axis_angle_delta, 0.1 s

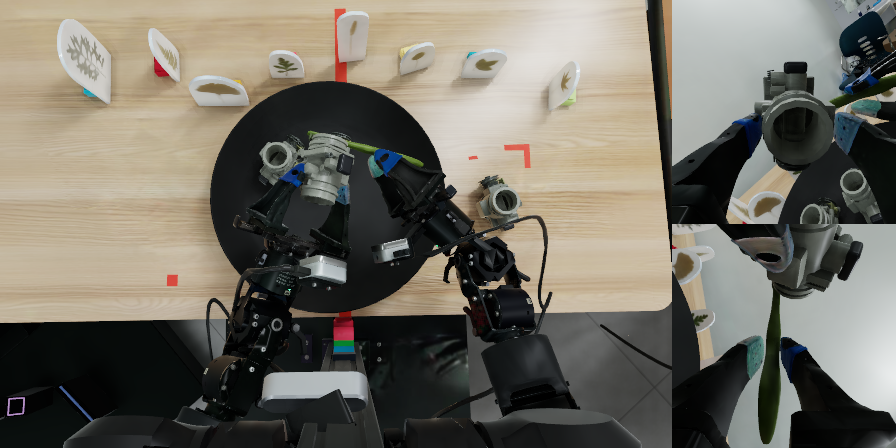R 307 -49 209, 67 71 21, -2 -27 96, 13. L 274 20 245, 88 -42 21, -21 -75 -62, 59. Camera 146 1 850, 12 1 -99, -2 -100 -1

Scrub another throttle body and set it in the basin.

right position: 0.2 0.2 2.0; rotation: 0.97 0.21 -0.10 0.4; gripper: 0.0
left position: 0.0 0.0 0.0; gripper: 1.8
